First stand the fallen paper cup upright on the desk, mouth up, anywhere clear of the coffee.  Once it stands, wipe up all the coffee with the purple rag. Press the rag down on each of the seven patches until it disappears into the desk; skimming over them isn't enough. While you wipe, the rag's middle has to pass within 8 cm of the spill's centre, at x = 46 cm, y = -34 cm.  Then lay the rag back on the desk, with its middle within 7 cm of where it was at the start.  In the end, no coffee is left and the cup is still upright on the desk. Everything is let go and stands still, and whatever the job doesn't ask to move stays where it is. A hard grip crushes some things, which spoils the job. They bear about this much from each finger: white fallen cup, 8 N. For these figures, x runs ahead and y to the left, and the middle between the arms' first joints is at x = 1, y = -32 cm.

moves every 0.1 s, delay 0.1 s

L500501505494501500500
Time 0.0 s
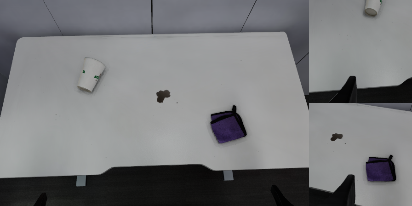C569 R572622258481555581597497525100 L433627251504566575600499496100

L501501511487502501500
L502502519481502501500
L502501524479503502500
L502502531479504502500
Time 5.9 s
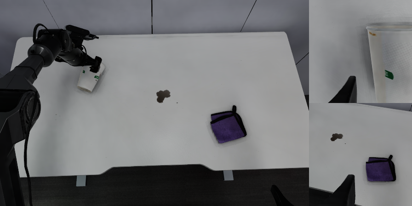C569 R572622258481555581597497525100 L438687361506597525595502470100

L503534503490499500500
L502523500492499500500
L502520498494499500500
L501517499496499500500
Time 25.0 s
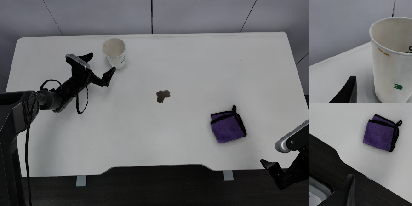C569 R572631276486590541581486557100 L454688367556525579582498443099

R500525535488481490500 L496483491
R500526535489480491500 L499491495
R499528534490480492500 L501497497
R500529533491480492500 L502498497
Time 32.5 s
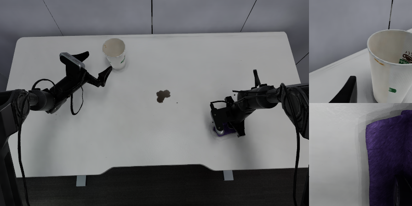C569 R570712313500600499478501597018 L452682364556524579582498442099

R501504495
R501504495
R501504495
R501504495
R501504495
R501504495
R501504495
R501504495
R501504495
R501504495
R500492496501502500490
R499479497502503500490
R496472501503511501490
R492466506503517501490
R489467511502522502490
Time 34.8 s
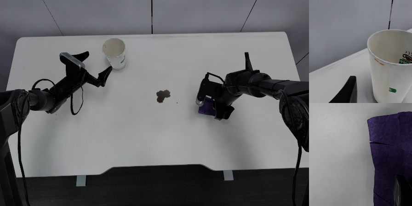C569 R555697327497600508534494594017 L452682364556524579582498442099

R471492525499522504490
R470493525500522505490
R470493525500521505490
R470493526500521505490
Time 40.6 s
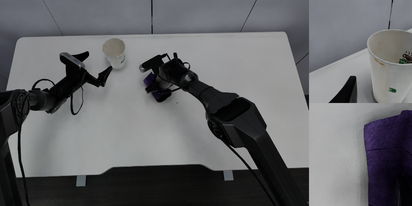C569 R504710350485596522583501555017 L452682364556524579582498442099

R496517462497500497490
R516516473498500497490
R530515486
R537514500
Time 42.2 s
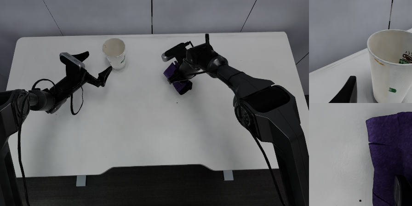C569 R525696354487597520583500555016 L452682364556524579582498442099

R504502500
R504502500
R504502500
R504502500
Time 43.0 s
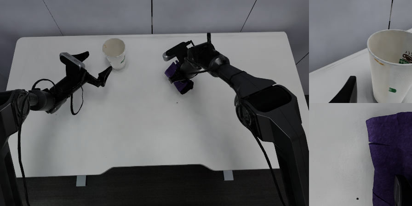C569 R526696354487597519583500556016 L452682364556524579582498442099

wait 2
R507501492499496498490
R515501484498491497490
R523500477498486495490
R526496476499484494490
R527495476500482494490
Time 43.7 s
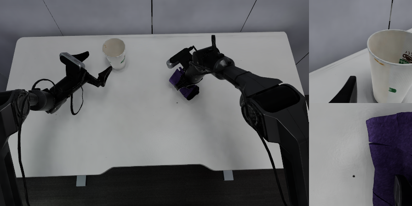C569 R532697347490599514577499564016 L452682364556524579582498442099

R528495475500481495490
R529496475500480495490
R529496475500480495490
R529497475500480495490
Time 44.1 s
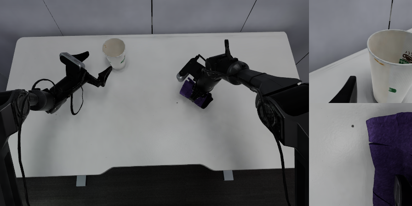C569 R542696337493599509562497579016 L452682364556524579582498442099

R529497474500480495490
R529499474501478495490
R529500474501477495490
R529502475501476496490
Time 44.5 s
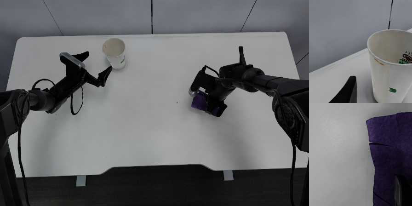C569 R552696328495600506543497590016 L452682364556524579582498442099

R529504476500475496490
R526506478500475496490
R524508479500475496490
R521511482500474497490
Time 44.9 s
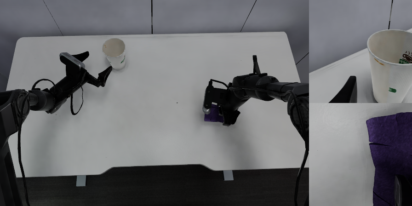C569 R561697319497600503517497598016 L452682364556524579582498442099

R519513484500474497490
R512509491500482498490
R508512493500483498490
R507515493499483498490
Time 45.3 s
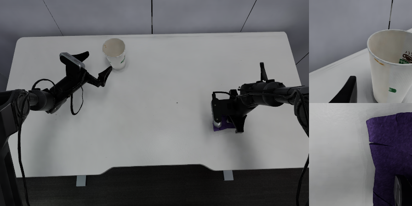C569 R567700315499600503493497600016 L452682364556524579582498442099

R507516492499483498490
R506517492498489498490
R504515494497494499490
R503514495497498499490
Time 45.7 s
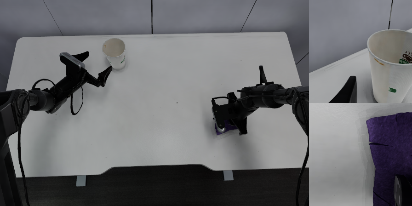C569 R568704313499600502479498598016 L452682364556524579582498442099

R503513497
R502512498498499499490
R502512499
R502510500
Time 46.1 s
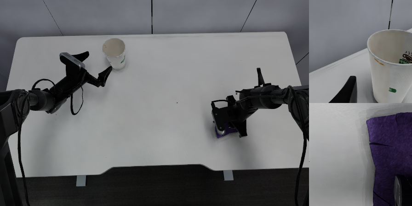C569 R569707312500600499478501598016 L452682364556524579582498442099

R502508500
R502506500
R501505499
R501505499
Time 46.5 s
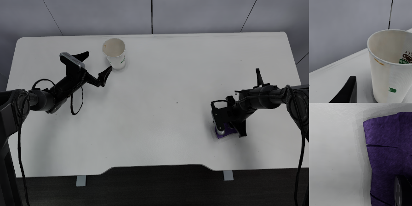C569 R569708312500600499478501598016 L452682364556524579582498442099

R501505499
R501504499
R501502499
hold
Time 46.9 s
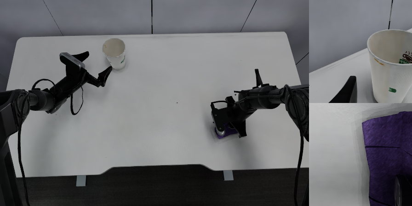C569 R569709312500600499477501597016 L452682364556524579582498442099

R500500500499501500540
R500500500499501500540
R500500500499501500540
R500499500500501500525
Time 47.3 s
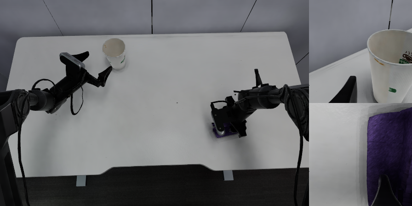C569 R569709312501600499477501597052 L452682364556524579582498442099

R500485499500500500510
R500472499
R500455498
R500445497
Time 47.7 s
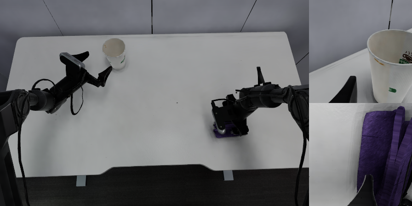C569 R569705313500600500477500597069 L452682364556524579582498442099

R500446496
R500451495
R500469494
R500483496
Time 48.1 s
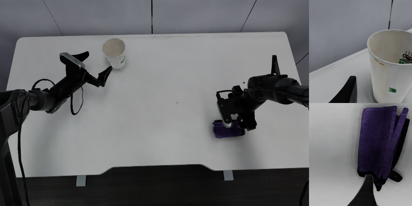C569 R570689313501600499477501597069 L452682364556524579582498442099

R499492499
R499495500
R499495500
R499496501
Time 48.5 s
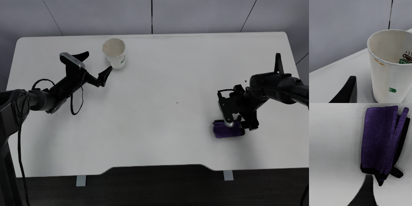C569 R570687312501600498477502597069 L452682364556524579582498442099

R499497500
hold
hold
hold
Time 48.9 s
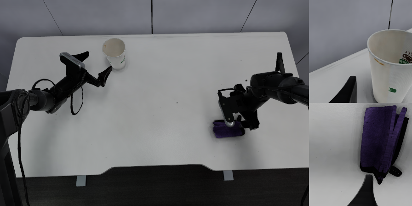C569 R570686312501600499477501597069 L452682364556524579582498442099

hold
hold
hold
hold
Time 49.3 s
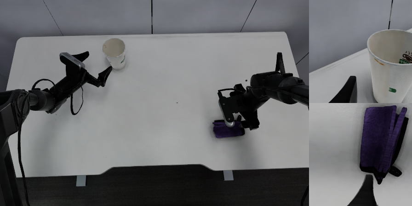C569 R570686312501600499477501597069 L452682364556524579582498442099

hold
hold
hold
hold
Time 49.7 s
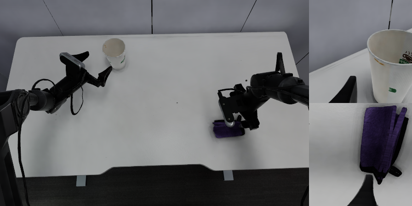C569 R570686312501600499477501597069 L452682364556524579582498442099

hold
hold
hold
hold
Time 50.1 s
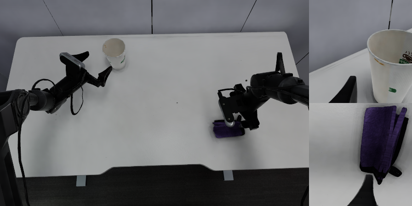C569 R570686312501600499477501597069 L452682364556524579582498442099

done
